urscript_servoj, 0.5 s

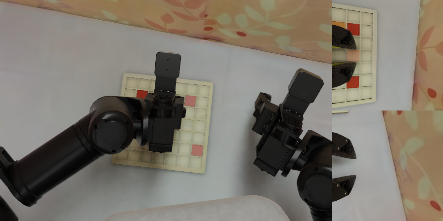R joints 3 -21 17 -121 -75 47 -75, 401 -191 67, 52 -16 -84, -31 -95 -1, 33. L joints -17 24 -46 -105 89 38 78, 385 58 20, 42 1 -91, 2 -100 0, 26. Camera 169 27 1013, 18 3 -98, 14 -99 0
servoj([0.0605, -0.3701, 0.2928, -2.1199, -1.3146, 0.8122, -1.3063]) # right
rq_move(163) # right
servoj([-0.3007, 0.4158, -0.8043, -1.8323, 1.5493, 0.6584, 1.3533]) # left
rq_move(184) # left

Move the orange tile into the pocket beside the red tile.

rq_move(162) # right
servoj([-0.2964, 0.4179, -0.8084, -1.8246, 1.5378, 0.6532, 1.3387]) # left
rq_move(187) # left
